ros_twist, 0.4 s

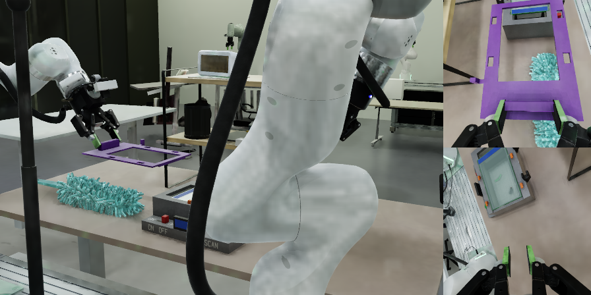R 403 -327 221, -23 44 -87, 87 -31 -39, 29. L 393 286 163, -4 -61 -79, -100 6 0, 71. Camera -639 -652 458, 85 47 -22, 49 -87 0

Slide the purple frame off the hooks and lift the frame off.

right_twist: {linear: {x: -0.008, y: -0.012, z: -0.013}, angular: {x: 0.10, y: 0.22, z: -0.44}}
right_gripper: {position: 0.030}
left_twist: {linear: {x: 0.013, y: 0.122, z: 0.000}, angular: {x: 0.00, y: 0.00, z: 0.00}}
left_gripper: {position: 0.031}
